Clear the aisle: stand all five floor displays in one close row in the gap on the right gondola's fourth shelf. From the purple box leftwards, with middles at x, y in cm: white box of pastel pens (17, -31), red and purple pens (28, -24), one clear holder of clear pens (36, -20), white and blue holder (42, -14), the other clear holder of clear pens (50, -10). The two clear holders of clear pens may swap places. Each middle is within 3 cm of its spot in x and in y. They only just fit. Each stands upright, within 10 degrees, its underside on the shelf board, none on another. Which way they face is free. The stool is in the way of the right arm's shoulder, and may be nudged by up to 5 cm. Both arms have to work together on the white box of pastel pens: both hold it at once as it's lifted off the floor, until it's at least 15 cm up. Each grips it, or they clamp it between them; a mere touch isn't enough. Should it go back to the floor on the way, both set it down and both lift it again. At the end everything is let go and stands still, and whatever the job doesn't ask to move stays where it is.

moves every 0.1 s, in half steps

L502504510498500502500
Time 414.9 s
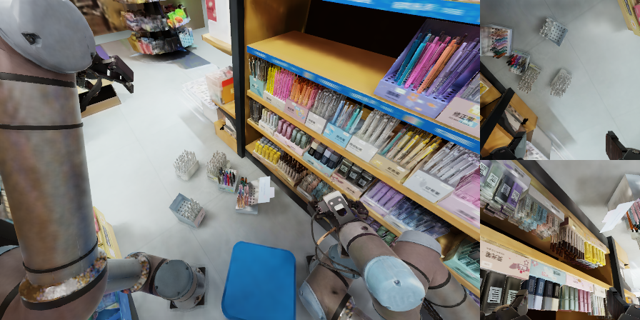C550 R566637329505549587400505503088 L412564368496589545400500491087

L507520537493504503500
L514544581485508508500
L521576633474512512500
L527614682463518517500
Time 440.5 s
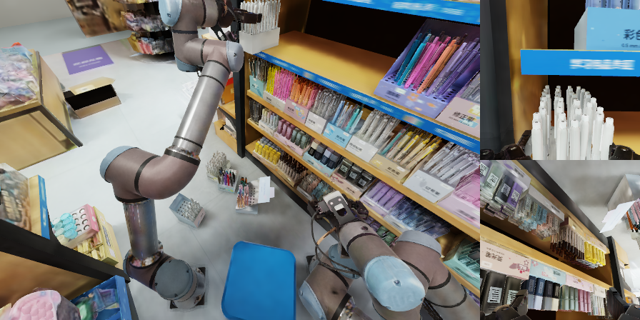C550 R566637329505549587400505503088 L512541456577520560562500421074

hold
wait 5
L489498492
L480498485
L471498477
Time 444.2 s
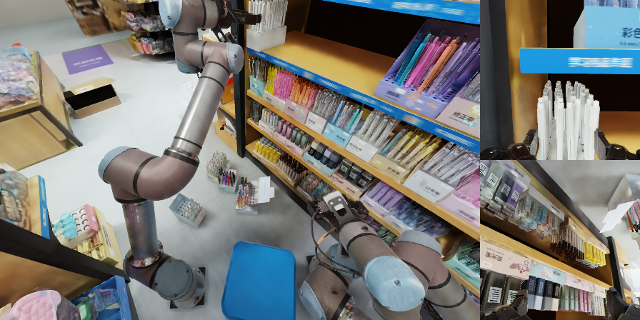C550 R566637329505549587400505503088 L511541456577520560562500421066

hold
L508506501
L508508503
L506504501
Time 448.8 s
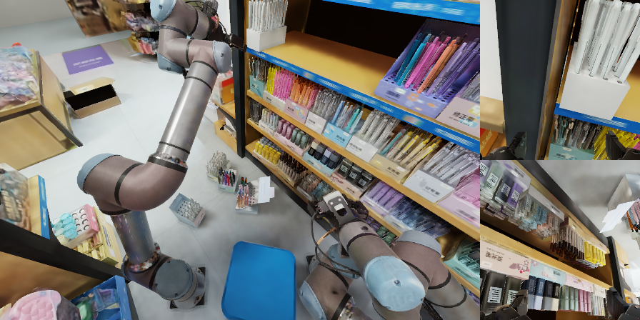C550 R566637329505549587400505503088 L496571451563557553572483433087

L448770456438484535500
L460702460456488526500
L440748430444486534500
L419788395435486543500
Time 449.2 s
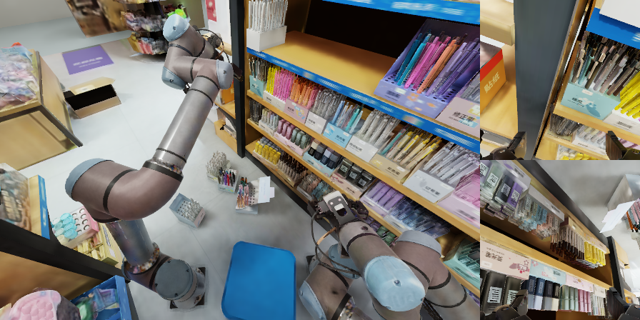C550 R566637329505549587400505503088 L490599446552575541578478442087

L431740407444488536500
L408772371437488543500
L428700398453492531500
L408732361443492540500
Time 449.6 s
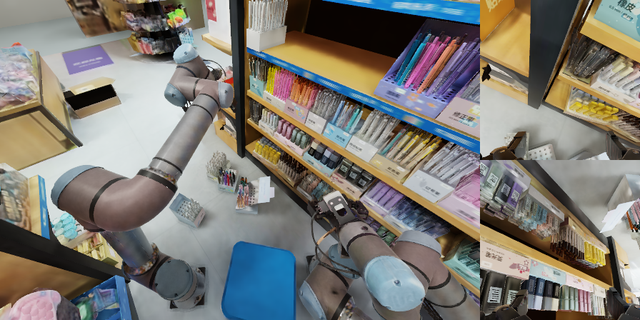C550 R566637329505549587400505503088 L482627435538589525584478450087

L428674388457494530500
L404708346448494539500
L423656377461496531500
L399684337450496539500
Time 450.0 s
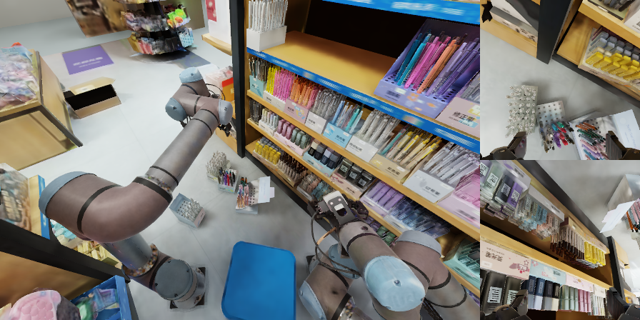C550 R566637329505549587400505503088 L471653418523597505589481457087

L420638371463496529500
L396662333454496538500
L378672300447498543500
L398638333457500534500
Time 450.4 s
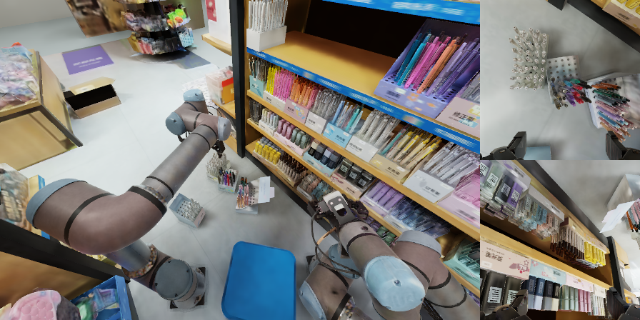C550 R566637329505549587400505503088 L459672399508599486591487462087

L387640311452500537500
L381630306452502537500
L406598346463502531500
L404592344463502531500
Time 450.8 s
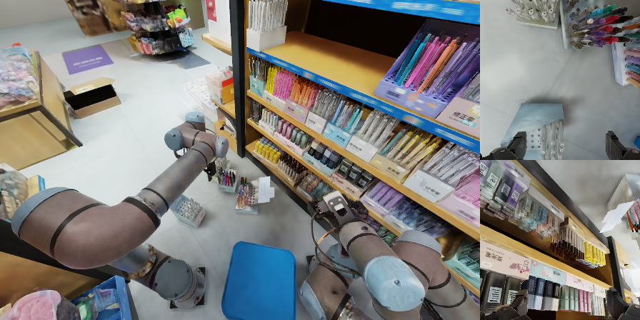C550 R566637329505549587400505503088 L446687377494595468593494463087

L411578353465504529500
L419568367470504526500
L435552391475502520500
L456534427484502514500
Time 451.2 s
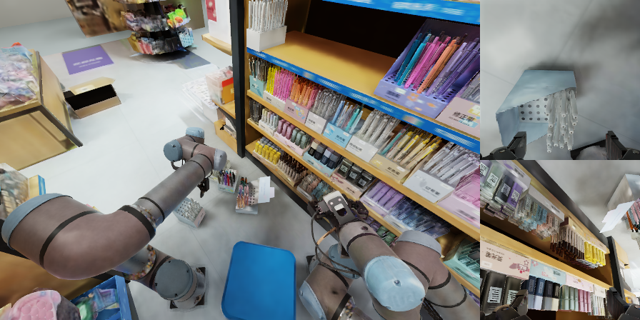C550 R566637329505549587400505503088 L436695361484589457593499463087

L474520456491500509500
L485510478495500505500
L492506489
L495502493
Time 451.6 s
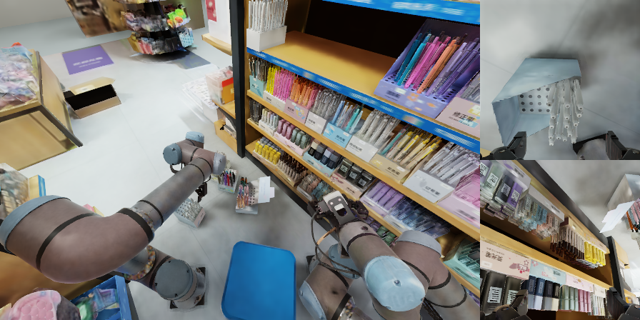C550 R566637329505549587400505503088 L434697358481587454593500463087

L499502496
hold
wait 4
L498510498
L497522495
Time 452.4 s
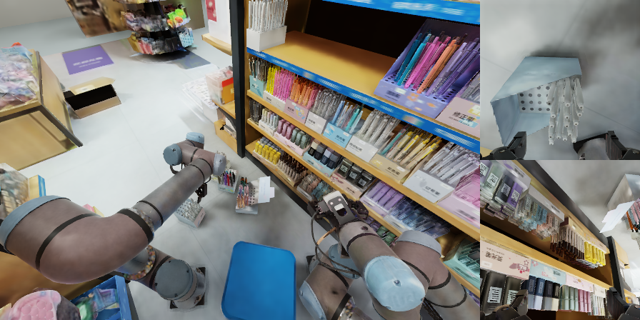C550 R566637329505549587400505503088 L434697357481587454593500463087

L497530493
L495536491
L495536491
L495536491
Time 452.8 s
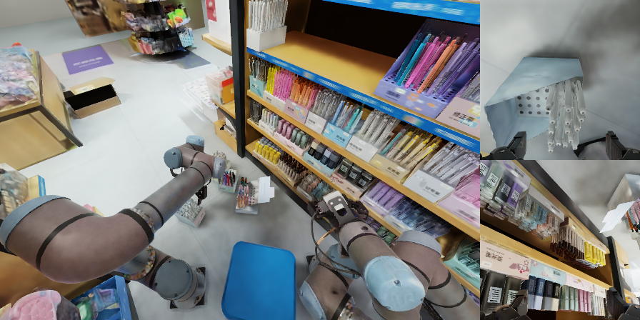C550 R566637329505549587400505503088 L433701356481587454593500463087

L497530493
L497528493
L497524495
L497524495
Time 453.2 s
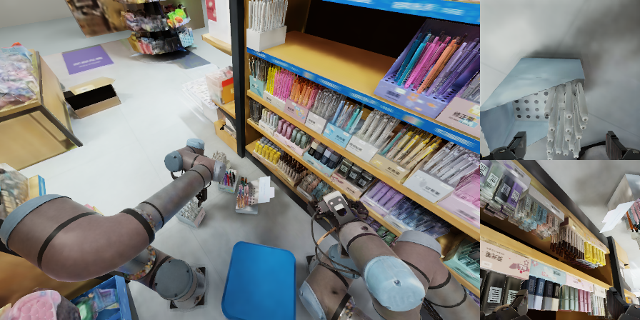C550 R566637329505549587400505503088 L433705355481587454593500463087

L497522495
L497520495
L497518495
L499518496
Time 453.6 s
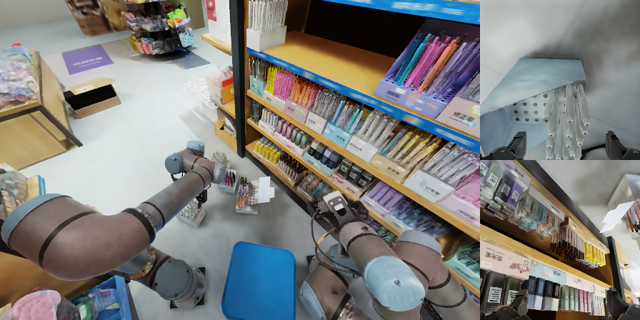C550 R566637329505549587400505503088 L433707355481587454593500462087

L499516496
L498514498
L498512498
L498512498
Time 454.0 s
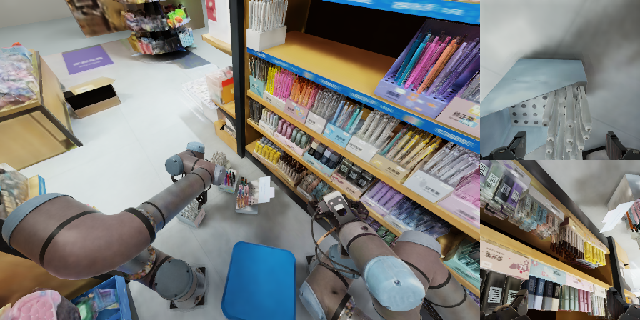C550 R566637329505549587400505503088 L432709354481587454593500462087

L498510498
L498510498
L498510498
L498510498
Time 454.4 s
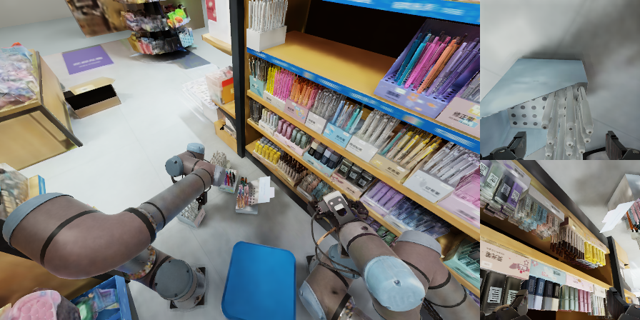C550 R566637329505549587400505503088 L432710354481587454593501462087

L498510498
L498510498
L498508498
L498508500
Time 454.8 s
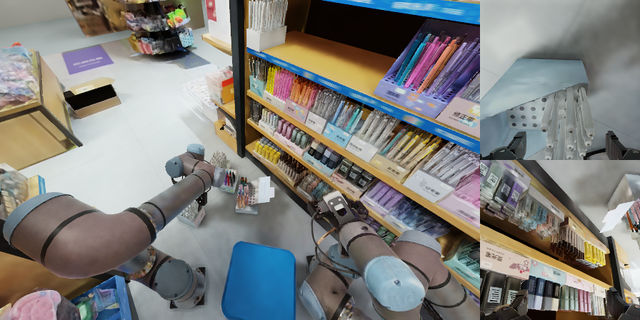C550 R566637329505549587400505503088 L432711353481587454593501462087

L498508500
L500508500
L500506500500500500460
L500504500500500500460
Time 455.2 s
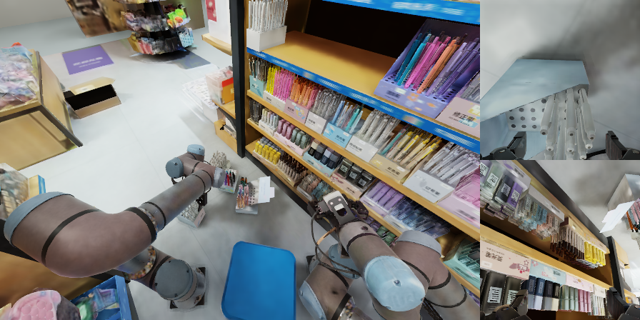C550 R566637329505549587400505503088 L432711353481587454593500462087

L500504500500500500460
hold
L500502500500500500460
L500502500500500500460
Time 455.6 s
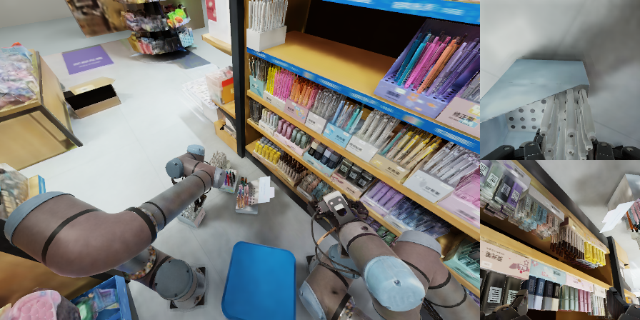C550 R566637329505549587400505503088 L432712353481587454593501462047

L500500500500500500460
L500500500500500500460
L500500500500500500460
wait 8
L500490500
L500480500
L489480506500494500490
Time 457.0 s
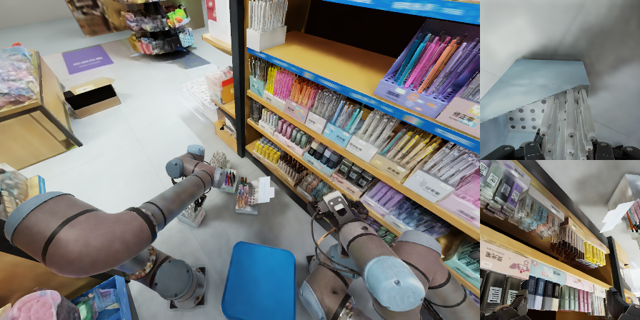C550 R566637329505549587400505503088 L432711353481586454593501462047

L480480513500486498490
L471486520500480498490
L464490523500474498490
L471494518500478500490
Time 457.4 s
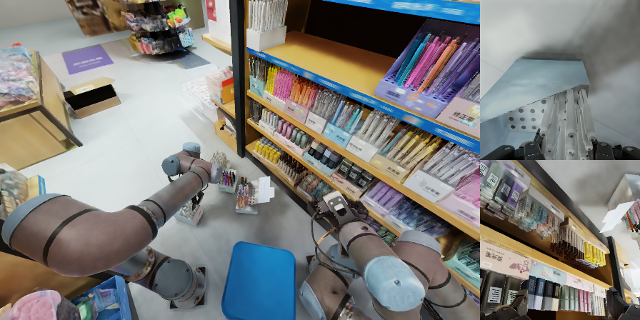C550 R566637329505549587400505503088 L430710355484587453595500468047

L480504513500484500490
L489512508500490500490
L493514505
L497512504
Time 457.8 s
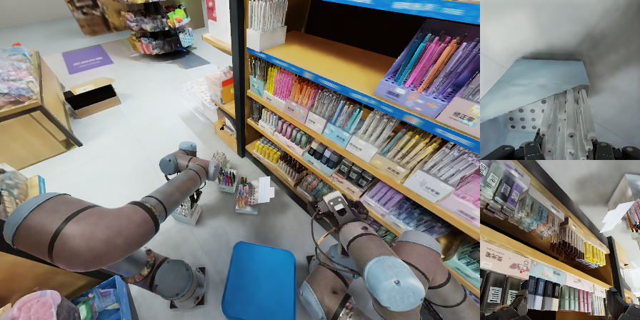C550 R566637329505549587400505503088 L427711356487587452597500474047

L498510502500498500520
L500506500500500500520
L500502500500500500520
L500500500500500500520
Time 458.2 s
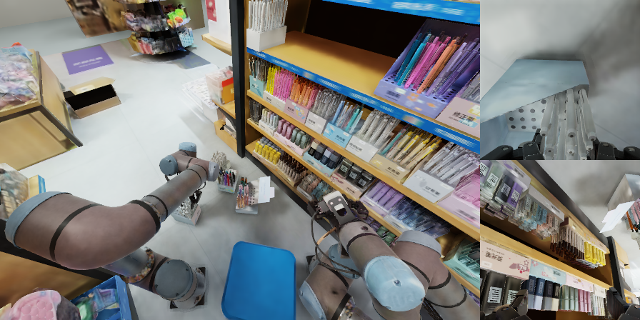C550 R566637329505549587400505503088 L427712356487587452597500474049

L500500500500500500517
hold
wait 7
L500474500
L500450500
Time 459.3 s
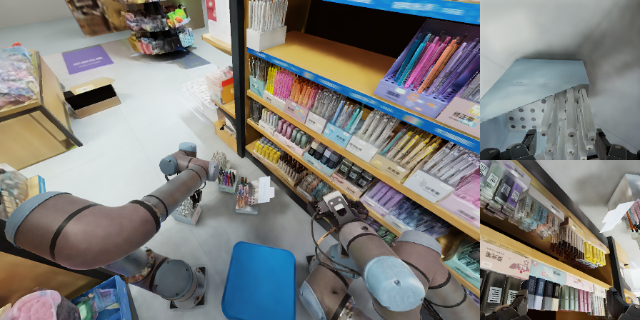C550 R566637329505549587400505503088 L427712356487586452597500474067

L500426500500500500520
L502408502500500500520
L502426502500500500520
L500446502500500500520
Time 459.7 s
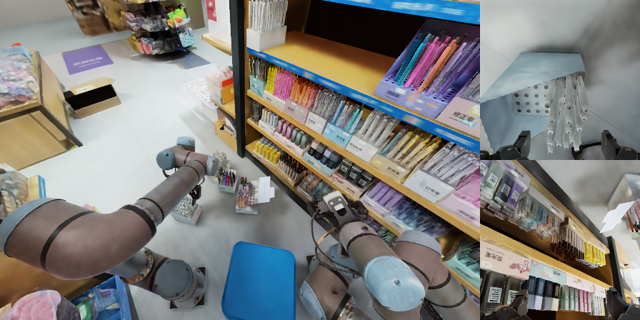C550 R566637329505549587400505503088 L427702356487586451597500474083

L500468502500500498507
L500482502
L500490502
L502494500
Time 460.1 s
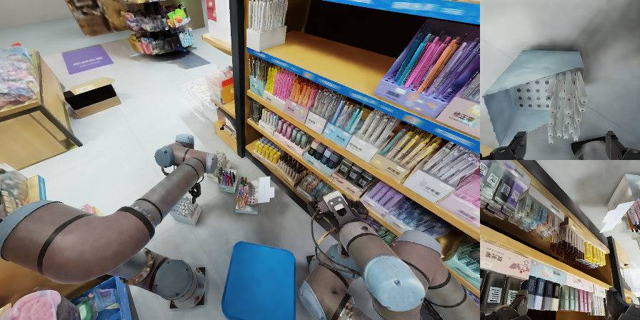C550 R566637329505549587400505503088 L427700356487586451597500474087

hold
hold
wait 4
L500502500501498504500
L500504500501496510500
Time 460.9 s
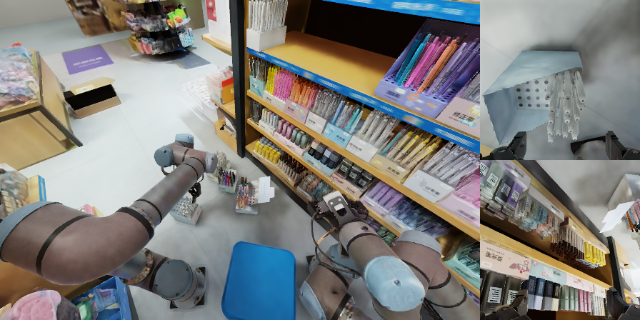C550 R566637329505549587400505503088 L427699356487587451597500474087

L502504498501490520500
L503506496501484533500
L503506492503480545500
L505506493506476553500
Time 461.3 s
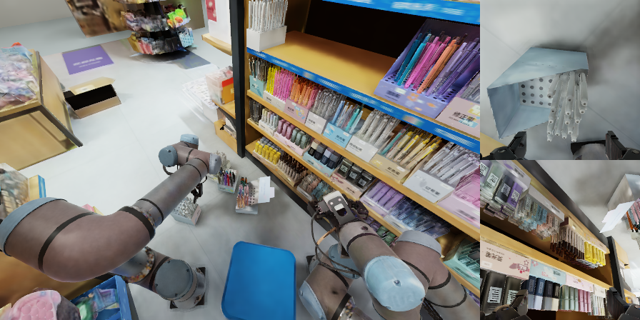C550 R566637329505549587400505503088 L428699356480585451597511480087

L505504495512474558500
L507502497515474561500
L506500499517474559500
L506500501518478555500
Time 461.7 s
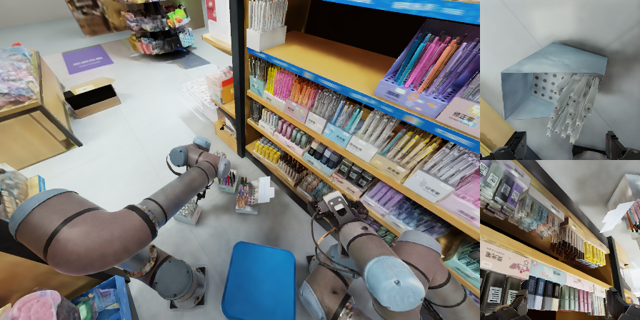C550 R566637329505549587400505503088 L429700356465581453593536492087

L506500503517482547500
L504500503515486537500
L502500502511492524500
L500500500506494515500
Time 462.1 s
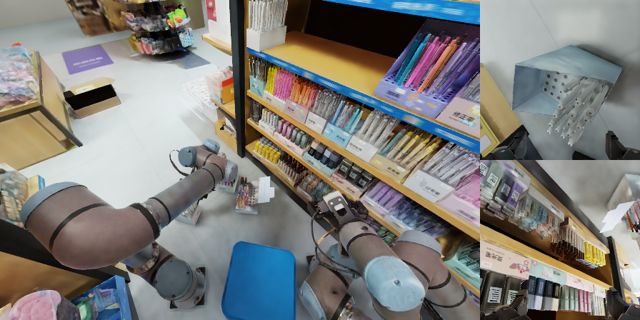C550 R566637329505549587400505503088 L429700356455578456586551501087

L500500500503498509500
hold
hold
L498502498
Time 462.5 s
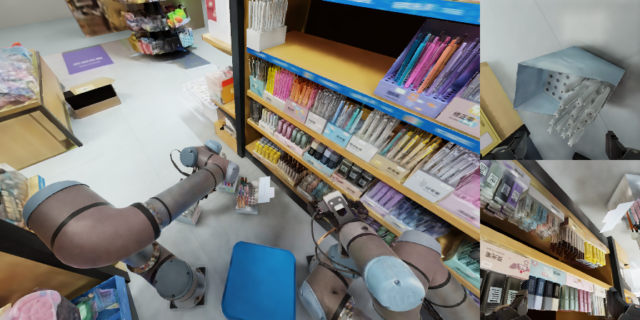C550 R566637329505549587400505503088 L429699356453577456585553502087

L500502498500498502500
L501504496503496507500
L505506495504494513500
L507508493510490518500
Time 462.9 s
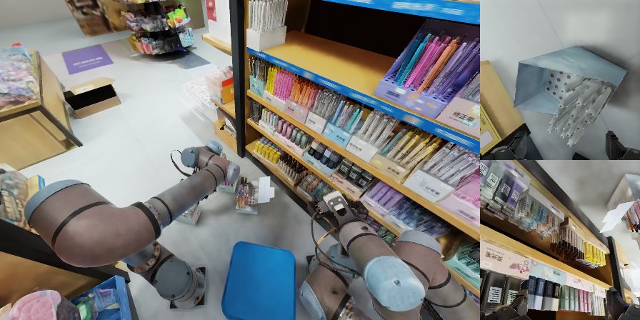C550 R566637329505549587400505503088 L430700356452576456583555504087

L509510491513488524500
L512512490516486529500
L514514488519484535500
L516514486523484538500
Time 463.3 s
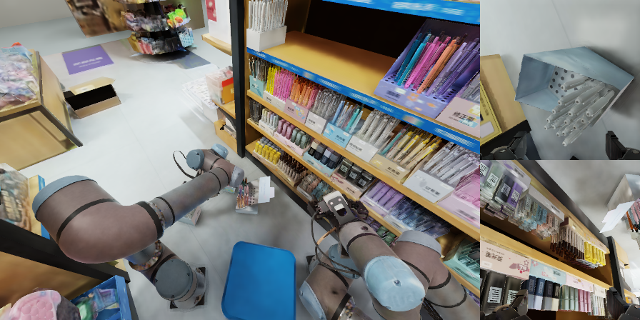C550 R566637329505549587400505503088 L431701355445572458576564512087

L516516486528482543500
L518516487532482545500
L518516487537482548500
L518514487543484551500
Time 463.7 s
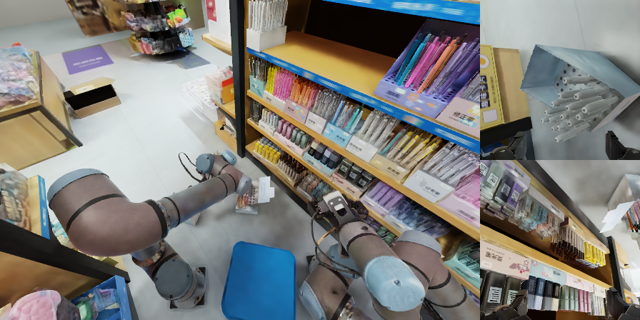C550 R566637329505549587400505503088 L433703353435566462561575526087

L518514489547484551500
L520512489553486552500
L520512491557488551500
L520510491561490550500
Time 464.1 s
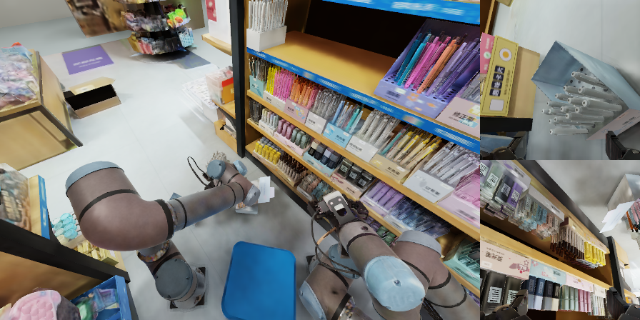C550 R566637329505549587400505503088 L435705352423557471542579545087

L521510493564492546500
L521508495568496545500
L521506497571498541500
L522504499573500539500
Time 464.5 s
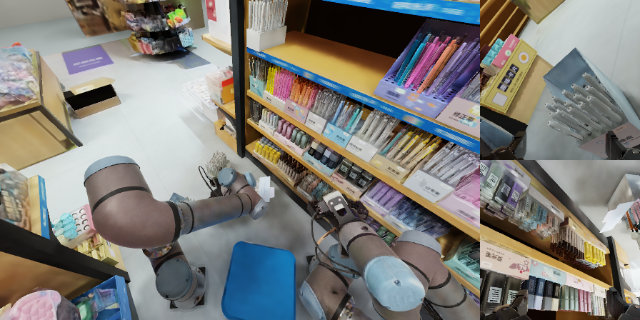C550 R566637329505549587400505503088 L438706351414548483526570567087

L522502499574502535500
L524502502574504531500
L524500502573506527500
L524500504571508523500
